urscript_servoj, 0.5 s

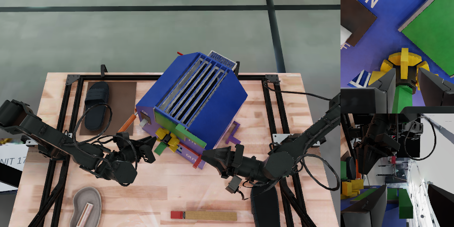R joints 38 71 41 30 53 -90, -93 -97 310, 28 96 0, 1 -1 100, 42. L joints -23 87 53 -6 -63 -83, -6 71 203, 67 -67 -31, -35 -65 67, 23. Camera -299 -2 1020, 43 1 -90, 1 -100 -1
servoj([0.6571, 1.2378, 0.7152, 0.5275, 0.9218, -1.5662]) # right
rq_move(122) # right
servoj([-0.4074, 1.5200, 0.9197, -0.1081, -1.0928, -1.4463]) # left
rq_move(181) # left

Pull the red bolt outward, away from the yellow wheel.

servoj([0.6902, 1.2442, 0.7517, 0.4923, 0.9590, -1.5669]) # right
rq_move(120) # right
rq_move(180) # left
